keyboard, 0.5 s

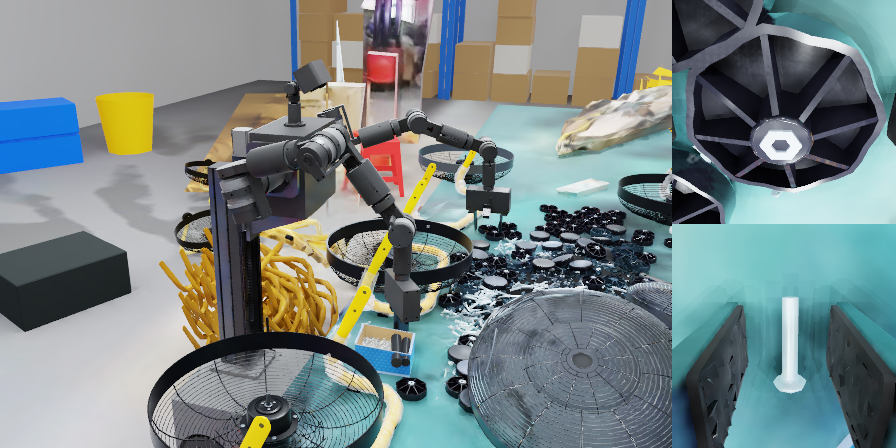R 167 831 1435, 1 100 -6, 21 -6 -98, 29. L 571 827 2232, 10 99 13, -92 4 38, 82. Base. Head 0 60. Camera 849, 0 34 94, 100 0 0

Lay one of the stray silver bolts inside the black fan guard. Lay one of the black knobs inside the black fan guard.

R> r13 x29 L> a3 r13 s2 x59
